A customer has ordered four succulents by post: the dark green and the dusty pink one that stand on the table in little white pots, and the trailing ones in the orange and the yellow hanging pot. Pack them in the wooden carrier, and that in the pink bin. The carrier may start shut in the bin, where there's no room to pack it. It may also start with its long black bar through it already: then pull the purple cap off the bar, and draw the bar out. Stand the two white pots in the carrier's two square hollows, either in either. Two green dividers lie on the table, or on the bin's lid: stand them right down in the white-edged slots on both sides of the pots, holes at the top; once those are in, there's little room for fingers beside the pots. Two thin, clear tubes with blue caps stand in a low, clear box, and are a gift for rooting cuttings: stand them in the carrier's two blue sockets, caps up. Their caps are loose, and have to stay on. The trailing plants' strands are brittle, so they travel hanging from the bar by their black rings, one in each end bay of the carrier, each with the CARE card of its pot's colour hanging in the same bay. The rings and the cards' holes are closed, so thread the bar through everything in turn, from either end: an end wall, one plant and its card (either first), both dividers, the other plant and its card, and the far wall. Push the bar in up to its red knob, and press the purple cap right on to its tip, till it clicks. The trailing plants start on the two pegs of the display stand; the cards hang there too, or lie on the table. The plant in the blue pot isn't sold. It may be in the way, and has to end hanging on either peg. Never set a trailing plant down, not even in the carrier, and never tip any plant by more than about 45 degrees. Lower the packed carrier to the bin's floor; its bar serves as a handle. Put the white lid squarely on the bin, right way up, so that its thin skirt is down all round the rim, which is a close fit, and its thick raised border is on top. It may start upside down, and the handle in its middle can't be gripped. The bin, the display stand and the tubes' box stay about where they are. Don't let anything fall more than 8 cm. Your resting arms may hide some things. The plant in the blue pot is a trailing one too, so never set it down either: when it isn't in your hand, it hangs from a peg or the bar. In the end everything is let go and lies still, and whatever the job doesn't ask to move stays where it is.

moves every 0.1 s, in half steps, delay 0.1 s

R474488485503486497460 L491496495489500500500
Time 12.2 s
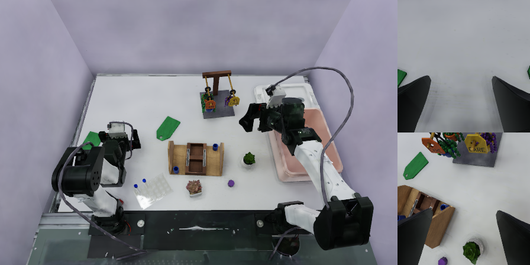C559 R547687380457546577590531531093 L417724387496522597600498505092

R448474469508472494460 L482492488480498498500
R410472451511450489460 L474474489475496497500
R381466439514434488479 L466456497476494495500
R359458433518420486484 L462468496467492494500
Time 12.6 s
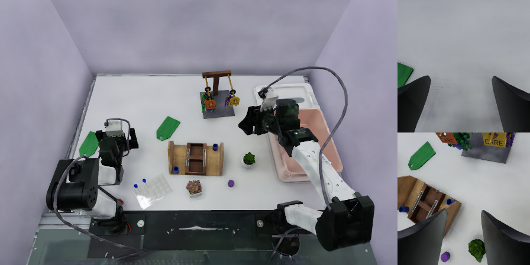C559 R539689375449549571586529542045 L414721386494527596600498507092

R349456428521414487494 L458488487458492492500
R341464425521410487500 L456504482448490489500
R343474420520408485500 L453508481443488487500
R344478417522408486500 L450502484443486487500
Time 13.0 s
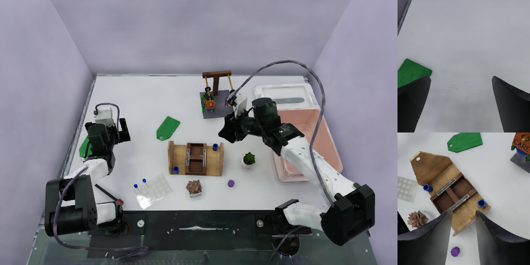C559 R512685363425550543558519579034 L405715386488544589599496515092

R346478417523408488500 L448498485442484485500
R345488415524408490500 L451488497454486489500
R346498417523408493500 L457478505468488492500
R351524419521412493500 L474484500481494495500
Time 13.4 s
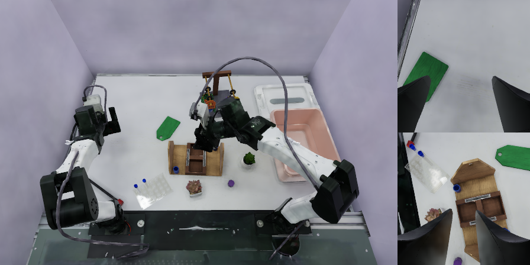C559 R490685352417553515524510597034 L398711388483560578597496524092

R359542422519414494500 L488490496490496496500
R372568427518422497500 L494498492493498499500
R379582433517426499500 L496496495
R397592439514434498500 L496490502
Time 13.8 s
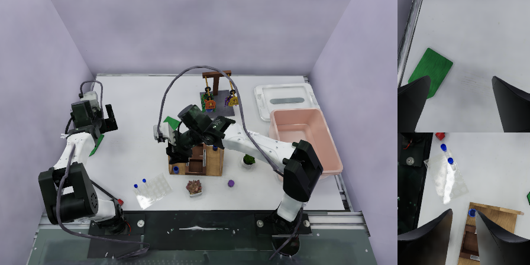C559 R466698340421559483481503598034 L396711386483565574597496526092

R405590444512440502500 L495488504
R425564455508454503500 L494486507
R440540464507464506500 L494490507
R460506478504476509500 L495494504
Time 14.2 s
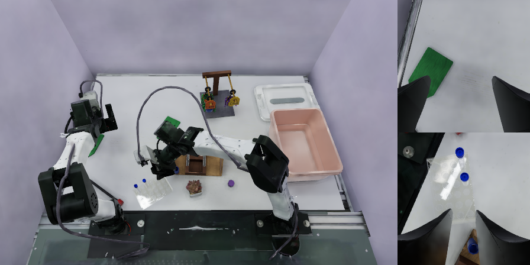C559 R455713334429563469461502592034 L396710387483565574597496526092

R473484487502484510500
R485478489499488509500
R487478490499490509500
R489482489499492507500
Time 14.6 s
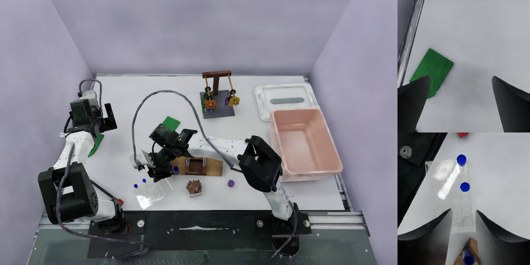C559 R452714333430563466456499590034 L396709387483565574596496526092

R489484489498492505500
R490484491498494505500
R492488492500494504500
R499498492
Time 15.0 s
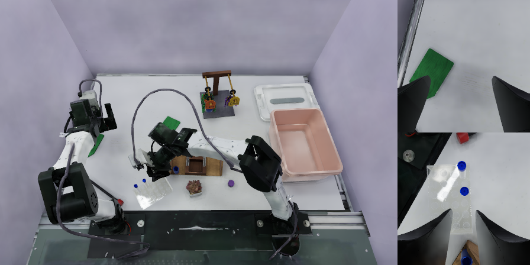C559 R451712333429561465454498589034 L396709387483565574596496526092

R502504495
R501504497
R503504501
R503504501
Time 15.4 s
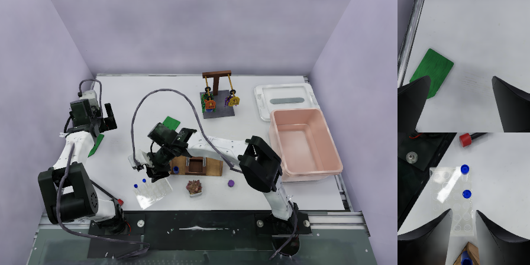C559 R451712332430561463452498588034 L396709387483565574596496526092

R503504501
R501504502
R503504501
R503504501
R503504501
hold
R503504501
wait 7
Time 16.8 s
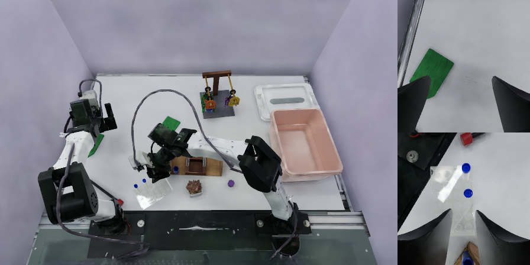C559 R451713332430561463452499588034 L396709387483565574596496526092

R487510501
R476522499
R476522499
R471524497
R470514495
R467506499503504507500
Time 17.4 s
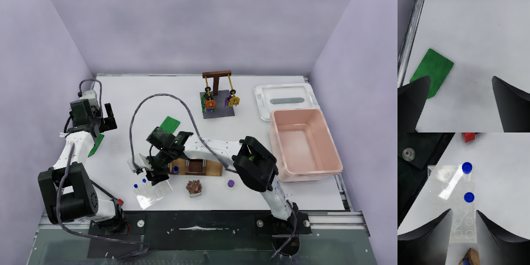C559 R449718330432562461451500587034 L396709387483565574596496526092

R472500501503504507500
R477502501502504506500
R480508500
R483516496
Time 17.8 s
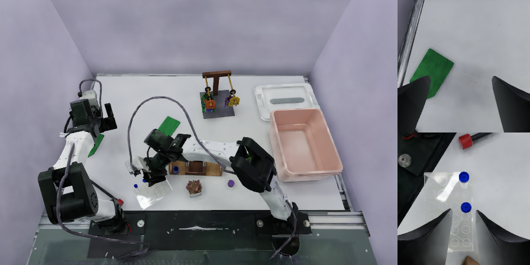C559 R446718330429560462451498587034 L396709387483565574596496526092

R484520494
R484520494499504498500
R488514496
R489510500
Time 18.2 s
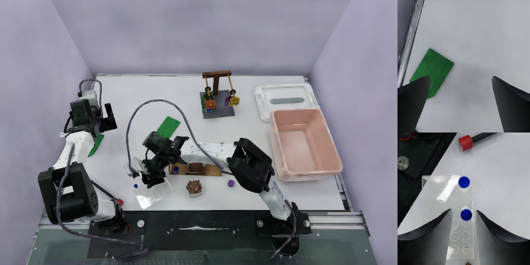C559 R445721329430560462451498587034 L396709387483565574596496526092

R492504501
R493500503
R493500503
R494502502
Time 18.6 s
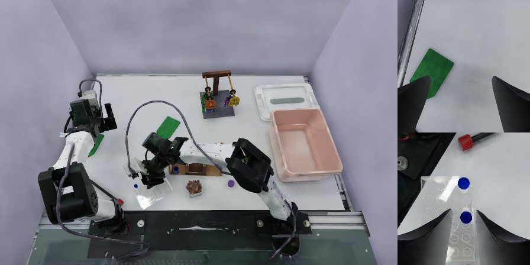C559 R445722329430560462451499587034 L396709387483565574596496526092

R494500500
R494500502
hold
hold
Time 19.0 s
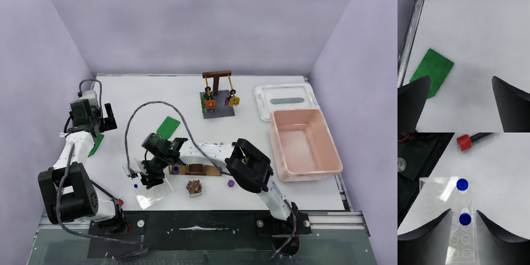C559 R444722329430561463453499588034 L396709387483565574596496526092

R496496502
R496494502
R496494502
R498494501
R498494501
R498494501
R498494501
R498494501
R498494501
R498494501
R498496501
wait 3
R500498500500500500466
